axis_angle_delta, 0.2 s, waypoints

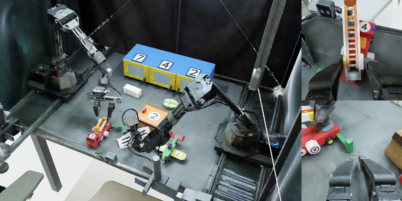R -162 12 24, 54 72 -44, 80 -60 0, 5. L -182 114 71, -69 -21 -69, -28 96 -2, 35. Camera -963 -468 1076, 67 30 -68, 41 -91 0

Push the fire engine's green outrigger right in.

right position: 0.3 -0.2 -0.1; rotation: -0.42 -0.90 -0.08 1.2; gripper: 0.3
left position: 0.2 -0.1 -0.1; rotation: 0.15 -0.28 -0.95 9.4; gripper: 0.0
